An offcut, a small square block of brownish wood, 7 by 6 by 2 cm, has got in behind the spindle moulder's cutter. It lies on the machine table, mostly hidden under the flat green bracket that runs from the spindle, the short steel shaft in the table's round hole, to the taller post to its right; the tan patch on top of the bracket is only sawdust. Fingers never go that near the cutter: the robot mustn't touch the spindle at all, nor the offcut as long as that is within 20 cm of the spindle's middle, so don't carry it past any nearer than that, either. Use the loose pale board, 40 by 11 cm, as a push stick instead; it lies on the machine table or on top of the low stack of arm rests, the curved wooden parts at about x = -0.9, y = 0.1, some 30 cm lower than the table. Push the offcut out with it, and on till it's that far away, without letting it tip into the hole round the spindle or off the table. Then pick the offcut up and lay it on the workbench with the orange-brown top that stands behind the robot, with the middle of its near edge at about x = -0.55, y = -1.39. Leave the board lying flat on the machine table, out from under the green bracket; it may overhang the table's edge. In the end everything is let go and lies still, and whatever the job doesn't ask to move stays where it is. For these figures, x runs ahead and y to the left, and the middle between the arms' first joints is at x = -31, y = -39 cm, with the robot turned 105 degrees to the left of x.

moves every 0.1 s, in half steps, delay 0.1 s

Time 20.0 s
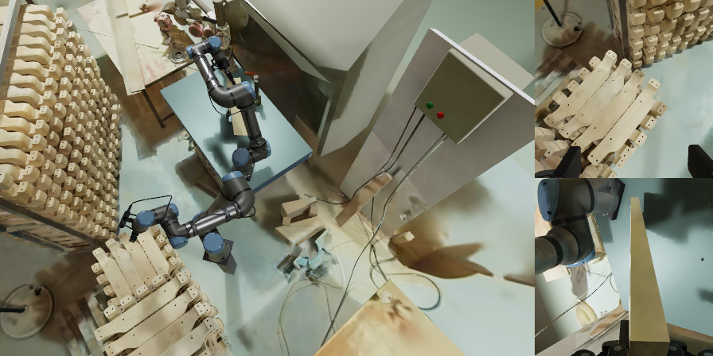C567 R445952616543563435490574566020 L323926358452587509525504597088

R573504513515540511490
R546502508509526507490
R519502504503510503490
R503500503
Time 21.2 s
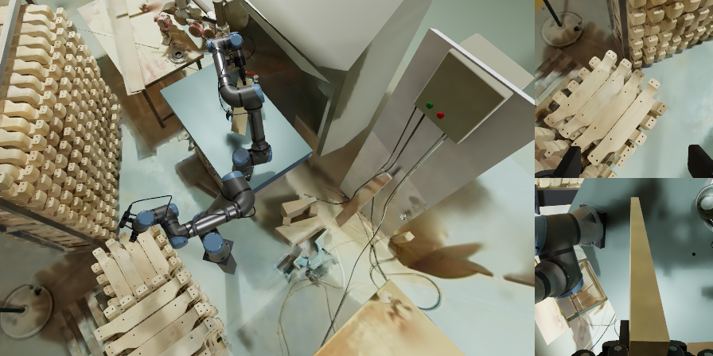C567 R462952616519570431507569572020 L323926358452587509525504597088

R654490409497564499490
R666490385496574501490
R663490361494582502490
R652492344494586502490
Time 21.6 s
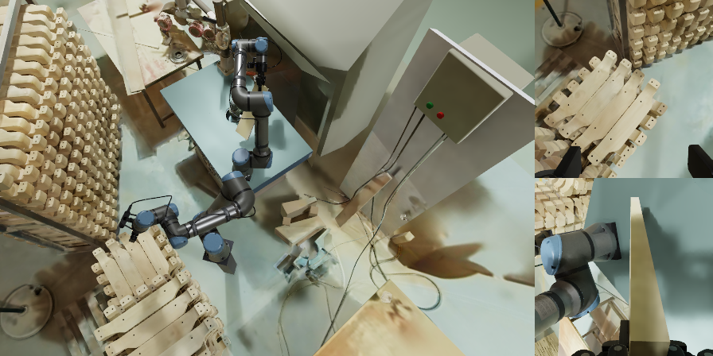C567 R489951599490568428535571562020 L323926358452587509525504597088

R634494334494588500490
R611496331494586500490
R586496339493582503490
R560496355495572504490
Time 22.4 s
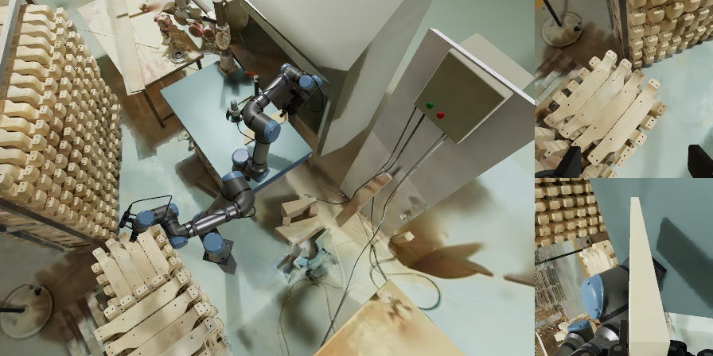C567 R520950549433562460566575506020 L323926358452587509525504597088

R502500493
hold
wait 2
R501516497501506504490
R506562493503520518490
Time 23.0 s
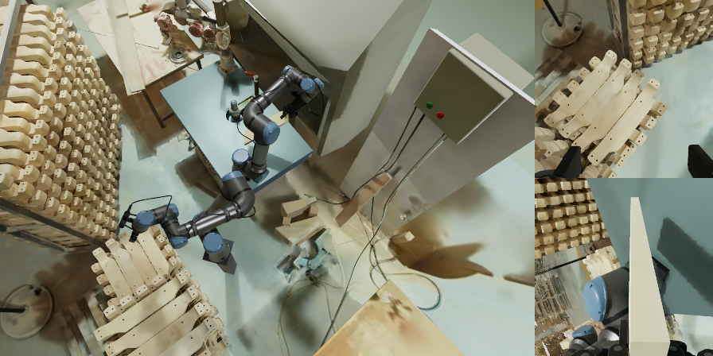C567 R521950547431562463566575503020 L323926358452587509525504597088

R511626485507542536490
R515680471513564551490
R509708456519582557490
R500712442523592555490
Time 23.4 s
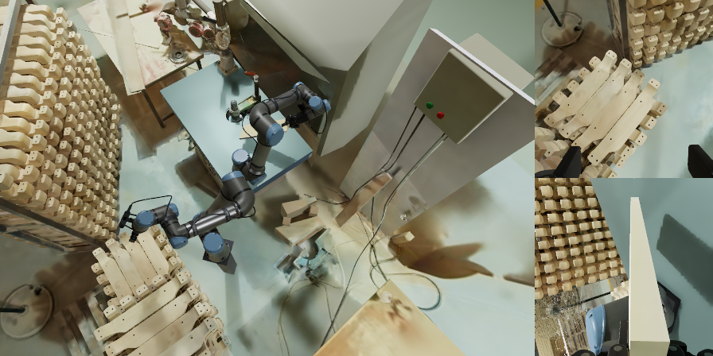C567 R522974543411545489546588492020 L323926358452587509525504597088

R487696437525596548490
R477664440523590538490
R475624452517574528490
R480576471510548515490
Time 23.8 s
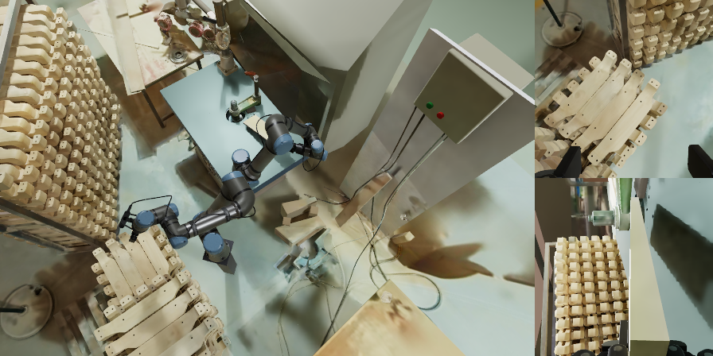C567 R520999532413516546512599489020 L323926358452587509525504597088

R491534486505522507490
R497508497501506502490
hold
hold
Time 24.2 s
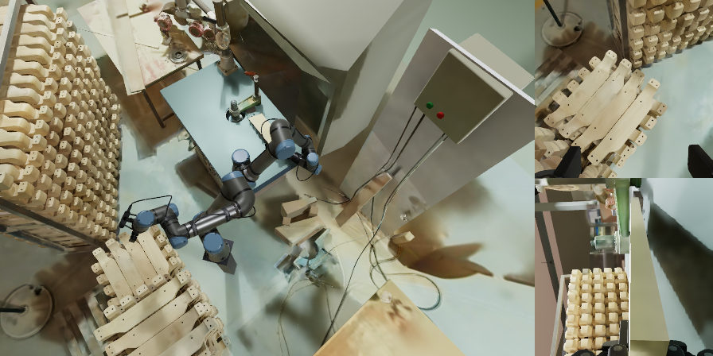C567 R518999530420510560505599491020 L323926358452587509525504597088

hold
hold
R495504510497500499490
R488508519494500500490
R485510527491500499490
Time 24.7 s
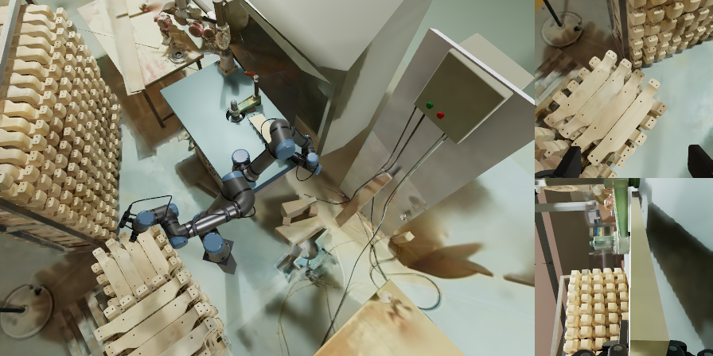C567 R518999531420510560505599490020 L323926358452587509525504597088

R483510528491502499490
R485510527491502499490
R483512528489502500490
R488508519494500500490
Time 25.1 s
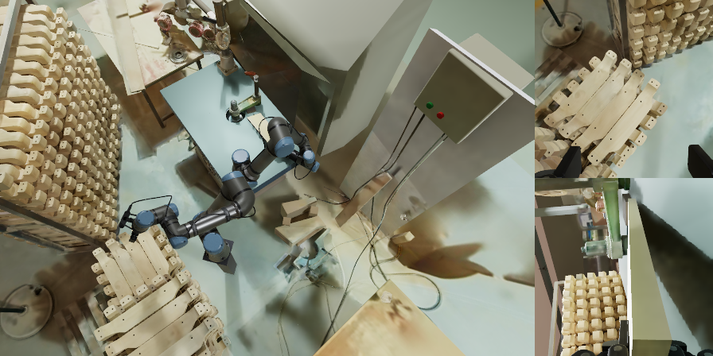C567 R515999535421514560505599484020 L323926358452587509525504597088

R489504521
R488502524
R484504530497500499490
R483502528
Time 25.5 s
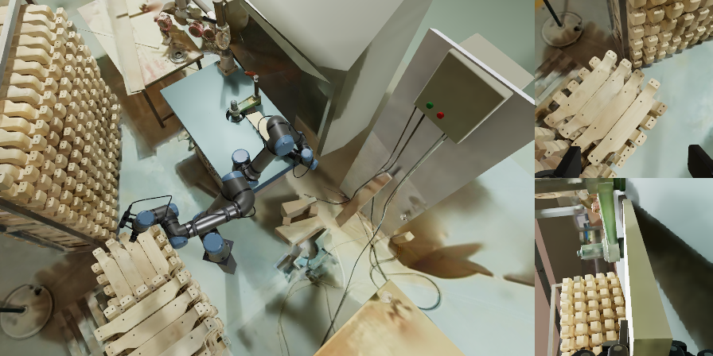C567 R512999539421515560505598482020 L323926358452587509525504597088

R483502528
R483502528
R482502531
R488502519
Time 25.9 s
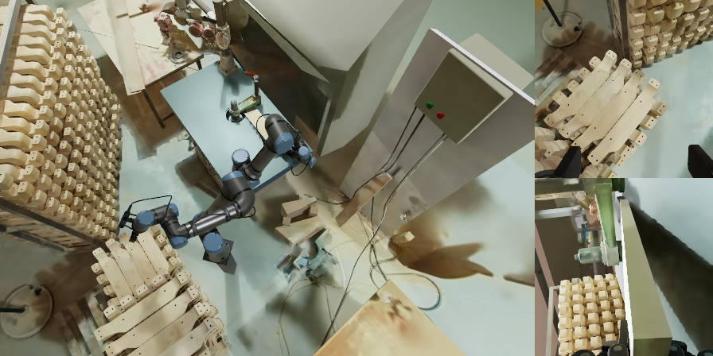C567 R509999544421516560506598481020 L323926358452587509525504597088

R488500519
R489500521
R484500530
R484500530
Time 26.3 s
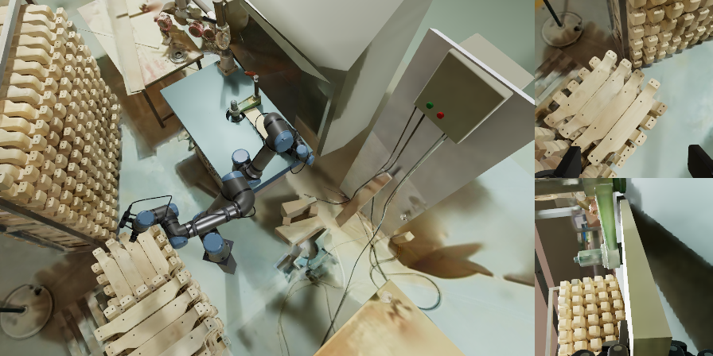C567 R507999548421516560506598481020 L323926358452587509525504597088

R483500528
R483500528
R481500529
R488500519
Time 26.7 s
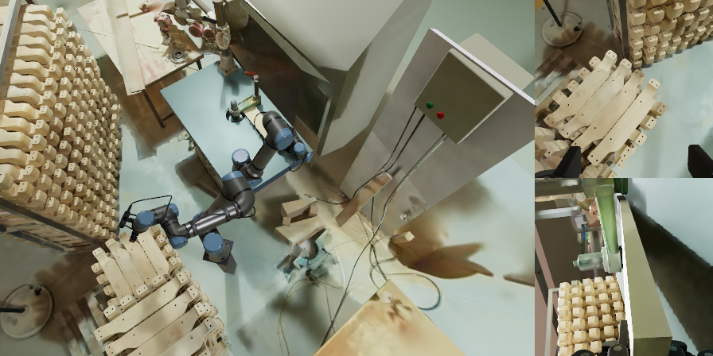C567 R504999553421516560506598481020 L323926358452587509525504597088

R488500519
R489500521
R482500531
R483500528
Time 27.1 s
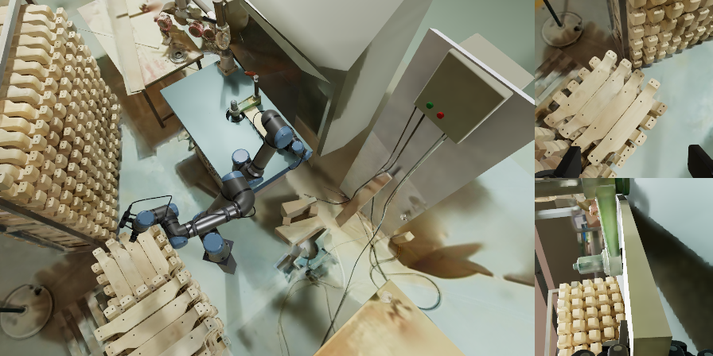C567 R501999557421516560506598481020 L323926358452587509525504597088

R481500529
R483500528
R482500531
R488500519
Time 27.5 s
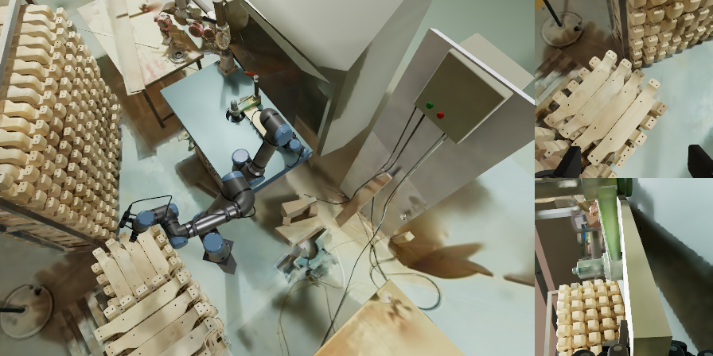C567 R498999562421516560506598481020 L323926358452587509525504597088

R495500508
hold
R507500489
R512500481
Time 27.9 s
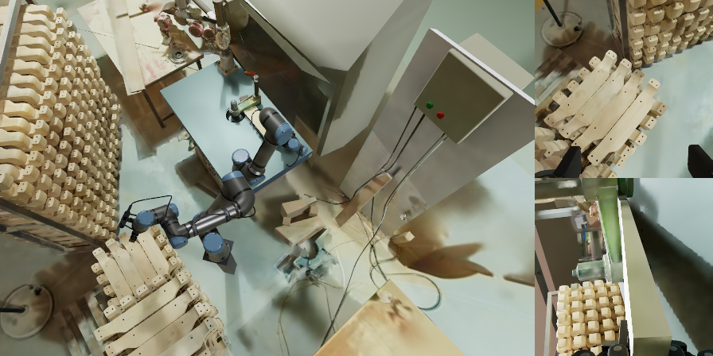C567 R497999564421516560506598481020 L323926358452587509525504597088

R517500472
R517502472
R519502471
R520502473
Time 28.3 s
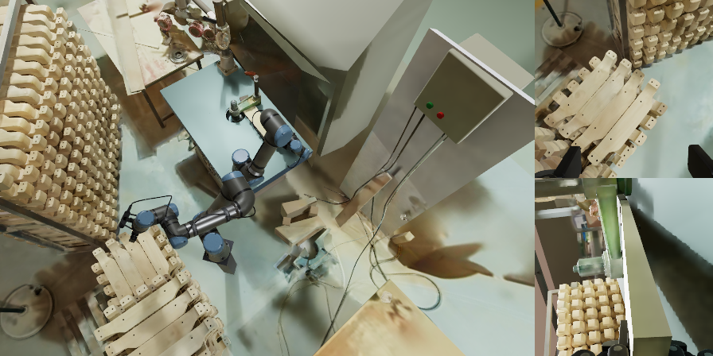C567 R500999559421516560506598481020 L323926358452587509525504597088

R520500473
R517500472
R510500481
R513500482
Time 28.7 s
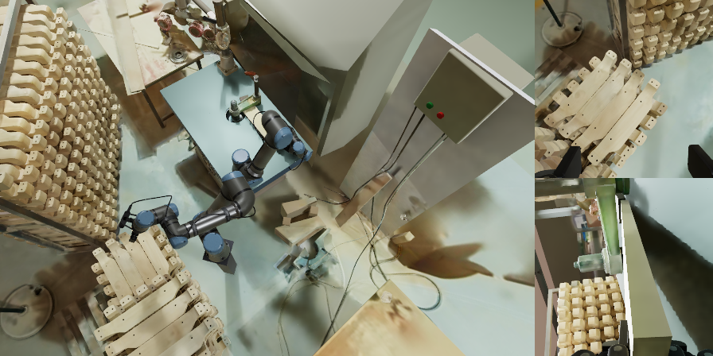C567 R503999554421516560506598481020 L323926358452587509525504597088

R514500480
R520500473
R517500472
R520498473
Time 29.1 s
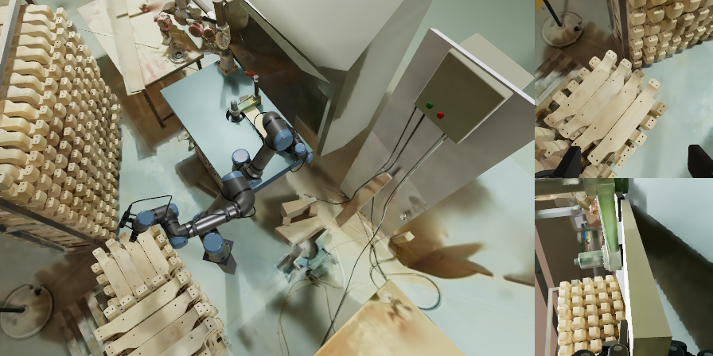C567 R505999550421516559506598481020 L323926358452587509525504597088

R517498472
R518498474
R517498472
R513500482
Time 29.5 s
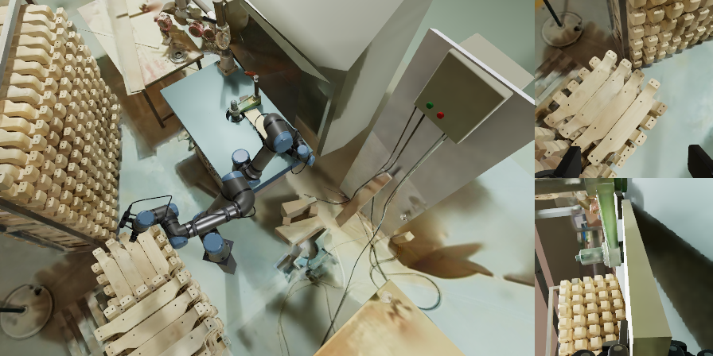C567 R509999545421516559506598481020 L323926358452587509525504597088

R516460481494498496490
R524422478488496492490
R524382484482496486490
R515378501481496484490
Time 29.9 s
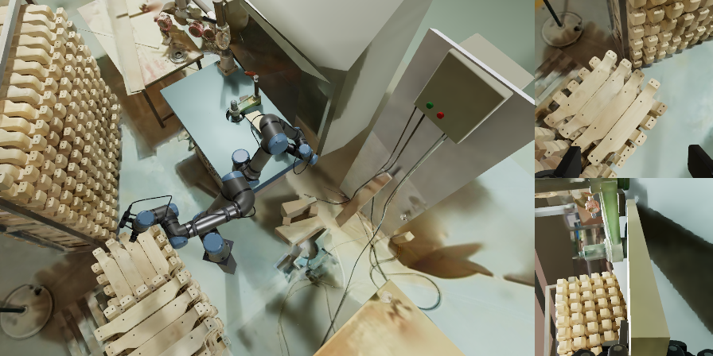C567 R512999541421522557509597476020 L323926358452587509525504597088

R503372518476494481490
R497374527473494478490
R488378537469494473490
R485380544468496472490
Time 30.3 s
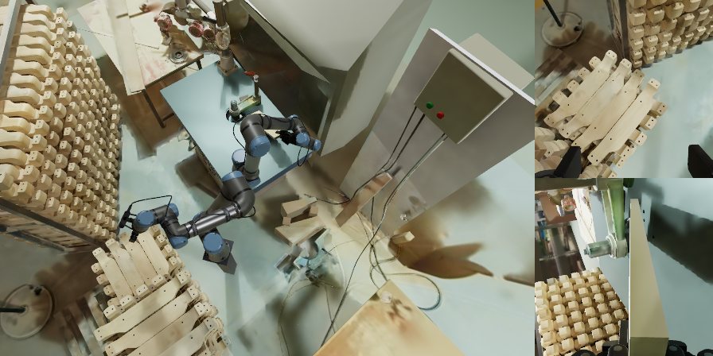C567 R512985544423540550522590462020 L323926358452587509525504597088

R478386555466496472490
R475390563466496472490
R466400573466496472490
R462404579467498474490
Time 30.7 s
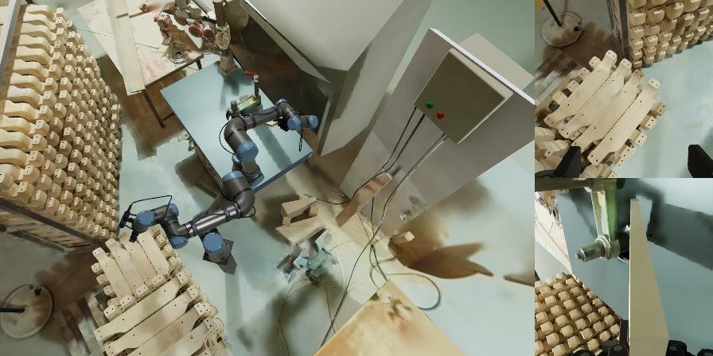C567 R508965554431562537538574444020 L323926358452587509525504597088

R450408577468506478490
R444406573471512481490
R438404567475518484490
R437402565475522486490
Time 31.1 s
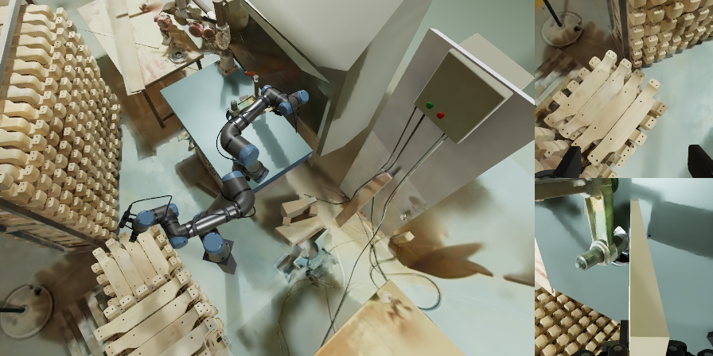C567 R499948567442577525544556429020 L323926358452587509525504597088

R437402565477526490490
R439402566477528491490
R443402569480532493490
R443402571480534493490
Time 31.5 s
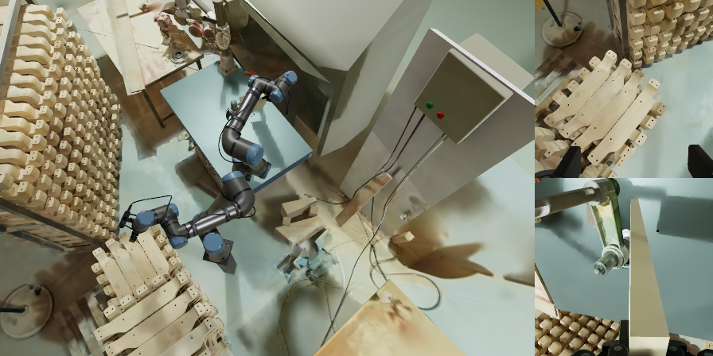C567 R488930579451585521534541415020 L323926358452587509525504597088

R446404572481538496490
R448404571482540498490
R449410562487542501490
R448414554491542504490
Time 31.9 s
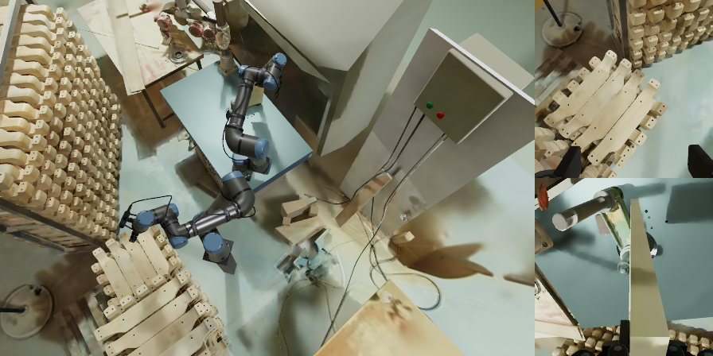C567 R478913591459588522513529405020 L323926358452587509525504597088

R437420549495544504490
R429422549498544505490
R419426550500544504490
R418426548500544504490
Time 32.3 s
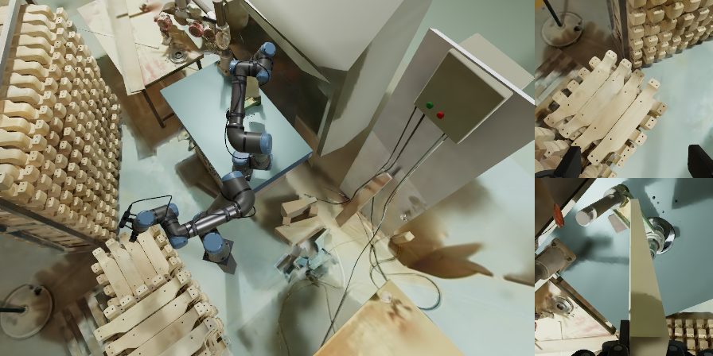C567 R467899600464588529485526404020 L323926358452587509525504597088

R416428549500544504490
R420430550501544504490
R429434550501544504490
R436436550501544504490
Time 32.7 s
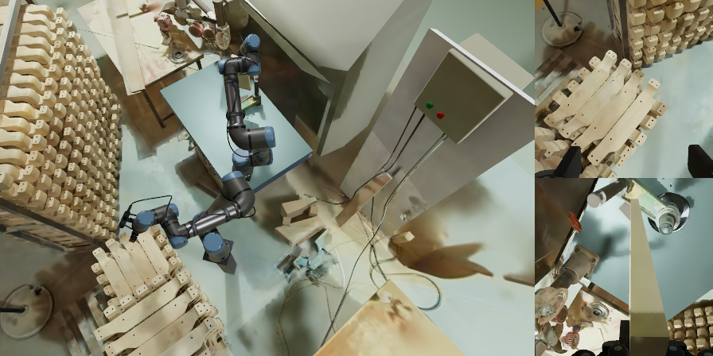C567 R452886609471588538458525413020 L323926358452587509525504597088

R448438554501544504490
R456438558503544501490
R468440563503546501490
R475442565503546501490
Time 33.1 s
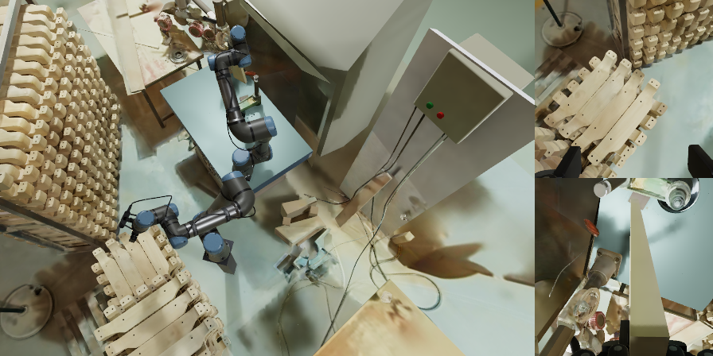C567 R443875619482587546435524428020 L323926358452587509525504597088

R485444572503546501490
R488444575504544499490
R492446580504544499490
R495448581504544499490
